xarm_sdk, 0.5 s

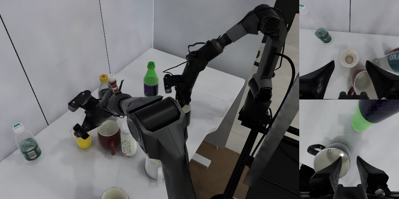R 266 -161 79, 19 4 -98, 59 -80 8, 41. L 457 177 128, 63 6 -77, 10 -99 0, 88. Camera -41 519 754, 41 -62 -67, -83 -56 0
right.set_servo_cartesian([266.0, -161.1, 78.9, 175.1, -10.2, 37.3])
right.set_gripper_position(349)
left.set_servo_cartesian([457.3, 176.5, 127.7, 179.9, -39.6, 5.9])
left.set_gripper_position(747)

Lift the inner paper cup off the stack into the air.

right.set_servo_cartesian([256.9, -164.8, 139.7, 174.5, -9.8, 37.3])
right.set_gripper_position(357)
left.set_servo_cartesian([481.6, 182.2, 95.2, 180.4, -40.0, 6.0])
left.set_gripper_position(721)
